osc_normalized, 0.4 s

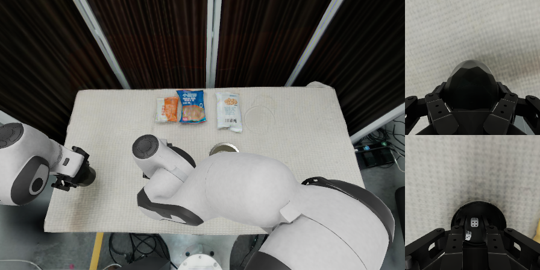R 393 183 26, -1 0 -100, 16 -99 0, 22. L 361 462 102, 0 -1 -100, -99 17 0, 68. Camera 205 28 878, 41 3 -91, 10 -99 1

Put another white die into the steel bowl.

[0.003, 0.002, 0.002, 0.003, -0.002, -0.004, 1.00, 0.000, 0.000, 0.000, 0.000, 0.000, 0.000, 0.34]
